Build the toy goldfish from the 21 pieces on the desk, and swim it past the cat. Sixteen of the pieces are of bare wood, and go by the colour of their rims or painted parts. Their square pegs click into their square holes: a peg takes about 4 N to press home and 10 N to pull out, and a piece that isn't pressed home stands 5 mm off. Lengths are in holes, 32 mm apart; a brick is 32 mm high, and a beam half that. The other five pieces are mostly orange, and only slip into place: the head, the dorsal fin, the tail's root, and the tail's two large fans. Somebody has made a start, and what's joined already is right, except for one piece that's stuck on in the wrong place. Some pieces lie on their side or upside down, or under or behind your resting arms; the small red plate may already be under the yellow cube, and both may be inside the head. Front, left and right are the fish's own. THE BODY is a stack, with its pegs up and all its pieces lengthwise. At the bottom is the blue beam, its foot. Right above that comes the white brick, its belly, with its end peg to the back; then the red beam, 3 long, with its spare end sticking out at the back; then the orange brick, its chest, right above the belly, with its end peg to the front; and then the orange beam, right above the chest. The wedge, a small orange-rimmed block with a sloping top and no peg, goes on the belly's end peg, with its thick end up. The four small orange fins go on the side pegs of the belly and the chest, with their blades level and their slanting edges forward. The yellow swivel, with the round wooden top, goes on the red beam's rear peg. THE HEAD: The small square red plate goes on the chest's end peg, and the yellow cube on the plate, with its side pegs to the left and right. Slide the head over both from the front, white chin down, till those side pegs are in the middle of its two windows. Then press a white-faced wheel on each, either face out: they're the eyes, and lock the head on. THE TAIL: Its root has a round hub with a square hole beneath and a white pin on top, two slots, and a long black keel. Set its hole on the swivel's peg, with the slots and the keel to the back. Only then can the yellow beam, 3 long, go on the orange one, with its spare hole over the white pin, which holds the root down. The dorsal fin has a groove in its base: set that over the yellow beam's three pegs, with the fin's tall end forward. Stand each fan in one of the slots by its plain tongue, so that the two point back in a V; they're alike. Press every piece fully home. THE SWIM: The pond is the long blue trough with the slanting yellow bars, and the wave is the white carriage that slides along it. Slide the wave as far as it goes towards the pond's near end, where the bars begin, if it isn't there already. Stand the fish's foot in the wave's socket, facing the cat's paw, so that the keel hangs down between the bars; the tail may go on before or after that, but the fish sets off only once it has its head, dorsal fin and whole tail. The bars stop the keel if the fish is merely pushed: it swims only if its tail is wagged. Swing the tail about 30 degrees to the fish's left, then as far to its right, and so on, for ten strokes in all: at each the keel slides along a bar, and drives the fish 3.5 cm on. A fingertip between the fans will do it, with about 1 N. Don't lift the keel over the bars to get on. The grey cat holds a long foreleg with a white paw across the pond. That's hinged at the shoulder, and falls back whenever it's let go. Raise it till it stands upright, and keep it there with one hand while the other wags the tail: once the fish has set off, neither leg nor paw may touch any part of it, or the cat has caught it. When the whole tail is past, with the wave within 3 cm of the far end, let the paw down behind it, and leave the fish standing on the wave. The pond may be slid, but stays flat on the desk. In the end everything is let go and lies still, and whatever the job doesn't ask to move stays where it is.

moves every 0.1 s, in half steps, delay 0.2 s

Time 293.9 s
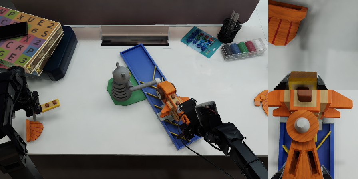C562 R547704323480586546588495547040 L397717343501600499462501592031

R503502499 L574492488502522501490
R500502500 L574494488502522501490
R499504502 L574494488502522501490
R499506502 L574496488502522501490
R499506502 L574496488502522501490
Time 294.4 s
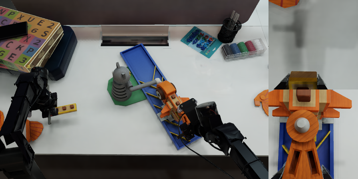C562 R548704323480586546588496547040 L415716341500600499480501598031

L574498488502522501490
L574498488501520498490
L574498488501520498490
L546498491500512500490
L548498490500512500490
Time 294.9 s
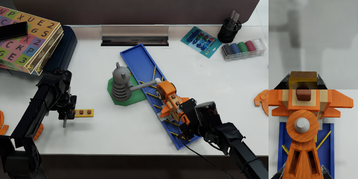C562 R548705323480587546588496547040 L432716338500600499498501600031

L557500489500516500490
L575500486501522498490
L576502485501522498490
L576504485501520498490
L576506485500520500490
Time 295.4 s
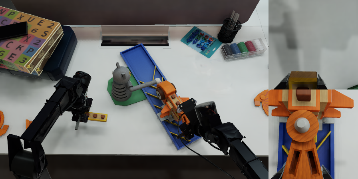C562 R547705323480587546588496547040 L448716336500600499515501599031

L575508486500520500490
L575510486500520500490
L572512488500520500490
L570512487500520500490
L564512489500516500490
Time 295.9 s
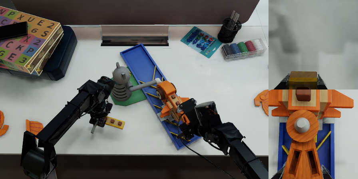C562 R547705323480587546588496547040 L466718332500600499533501594031

L552510491500514500490
L541510493500510500490
L527506497502508501490
L518512498
L511516500500502500490
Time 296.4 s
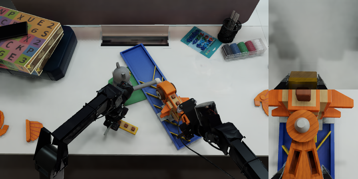C562 R547705323480587546588496547040 L479721330499600499545501589031

L509518499500502500490
L510516497
L510514497500502500490
L510514497
L507516498500502500490
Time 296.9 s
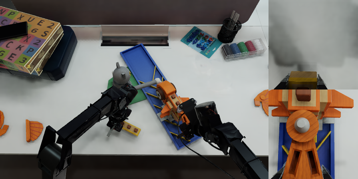C562 R547705323480587546588496547040 L482724330499600500547501588031

L505512498
L503508497
hold
hold
hold
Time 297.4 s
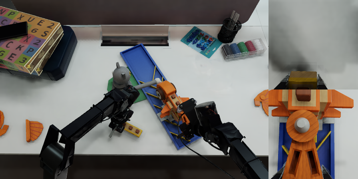C562 R547705323480587546588496547040 L483727330500600500548500588031

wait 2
R500502500 L500508500
R500504500 L500514500
R503506499 L500512500
R503508497 L499512502
R502510494498500499490 L499514502
R502510494 L499514502498502499490
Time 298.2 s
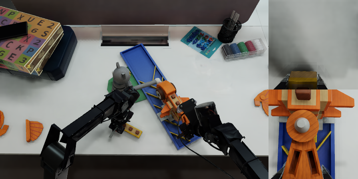C562 R547706323480586546588496547040 L483729329499600500548501588031

R501506496 L499508502
R501502498
hold
R504502495
R504502495
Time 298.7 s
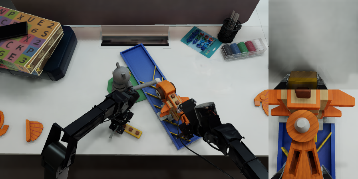C562 R547706324479586547588496547040 L483731329500600499548501588031

R502502494
R502502494
R504502495
R504502495
R501502496
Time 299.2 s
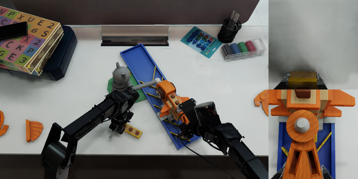C562 R547706324479586546588496547040 L483731330500600499548501587031

R501502496
R503502497
R503502499
R503502499
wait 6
R501502498500500500514 L500500500502500501515
R501502498500500500514 L500500500502500501515
R501502498500500500512 L500500500500500500513
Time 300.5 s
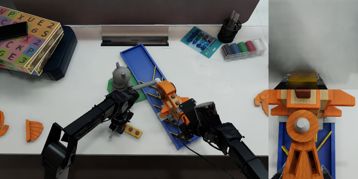C562 R547706324479587546588496547040 L483731330500600499549501587031

R494494506 L503496497
R494494506 L503494497
R494494506 L503496497
R494494504 L503496499
R499484497 L501476498
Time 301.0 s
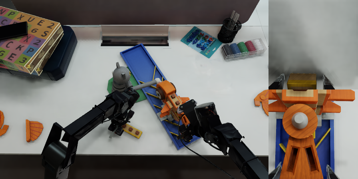C562 R548707323481587545589496546053 L483731330499600499549501587045

R501472490 L501458498
R507464481 L475446498
R509464476 L452446498499498502500
R506478483 L458466498
R500480483 L451484495499498504500
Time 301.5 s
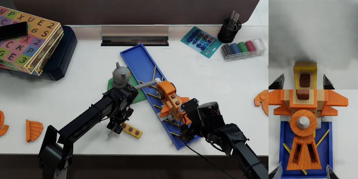C562 R549701322480586547589496546053 L481724330500600499548500588045

R494476481496496499500 L438488495501498503500
R492468480496494499500 L423484500503496503500
R476484489495490496500 L422484504503496503500
R459498496491488495500 L423488502502496505500
R450506503491486495500 L423490502
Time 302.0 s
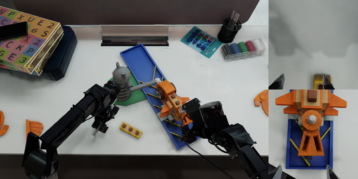C562 R547695319478587545587496549053 L467719329498600499545502589045

R451506506493488495500 L423490502503498503500
R453506507494488494500 L421492501502498505500
R453508507494488494500 L423494502502498505500
R453510507494488494500 L422496500502498505500
R453514507493488495500 L422496498502496505500
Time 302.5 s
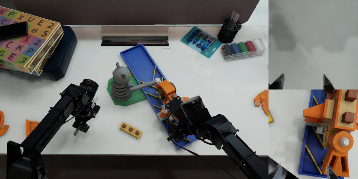C562 R536695320476589538581496559053 L451717329497600500541502591045

R455514507493488495500 L422496498
R454516505494486494500 L422498498501498503500
R452518504496486494500 L420500499502498505500
R454520503496486494500 L422500500502498505500
R454520503495486496500 L422498500502498505500
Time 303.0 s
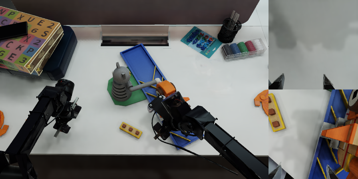C562 R524698322475592532574497567053 L432716328495600500537502593045

R454520505495486496500 L422498498502498505500
R452522504495486496500 L422500498502498505500
R453526502495486496500 L422500498502498505500
R455530501497486497500 L420500497501498504500
R457530502497486497500 L420500497501498504500
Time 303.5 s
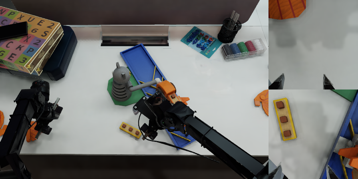C562 R512704323475594524565497576053 L412716327492600501533502595045

R456528503497488497500 L420502499501498504500
R456530503495488496500 L420502499502498505500
R456530503495486496500 L422502500502498507500
R461530503497488497500 L420500497500498506500
R463526502497488497500 L420502497501498504500
